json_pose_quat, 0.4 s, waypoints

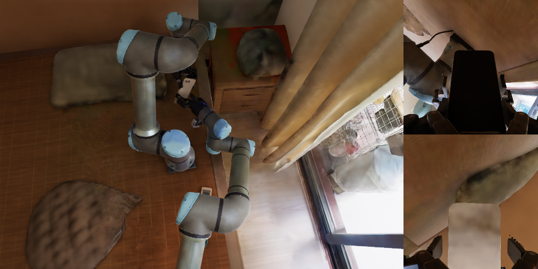R 81 632 134, -43 85 -30, -77 -17 62, 88. L 104 652 166, -6 -94 -32, 77 16 -62, 72. Camera 29 -19 1284, 8 35 -93, 98 -22 0
{"right": {"position": [0.081, 0.632, 0.134], "rotation": [0.118, -0.496, 0.635, 0.580], "gripper": 0.088}, "left": {"position": [0.104, 0.652, 0.166], "rotation": [0.225, 0.363, 0.729, -0.536], "gripper": 0.072}}

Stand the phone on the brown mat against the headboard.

{"right": {"position": [0.096, 0.604, 0.143], "rotation": [0.118, -0.499, 0.637, 0.576], "gripper": 0.087}, "left": {"position": [0.102, 0.661, 0.165], "gripper": 0.032}}
